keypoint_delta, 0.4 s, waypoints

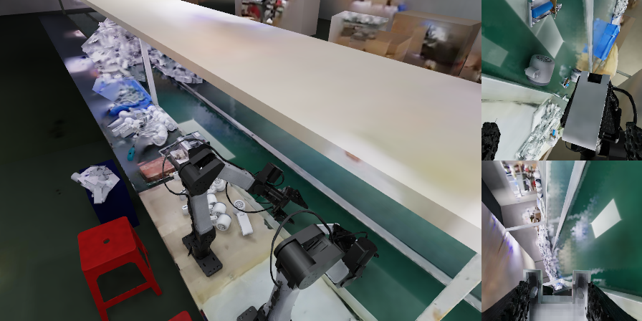R 338 798 612, 3 23 97, -17 96 -23, 40. L 220 793 685, 81 42 -41, 50 -86 9, 88. Camera 931, 0 61 79, 100 0 0

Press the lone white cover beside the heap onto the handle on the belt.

R516497526465510493475433515 L522496507484438474520463468
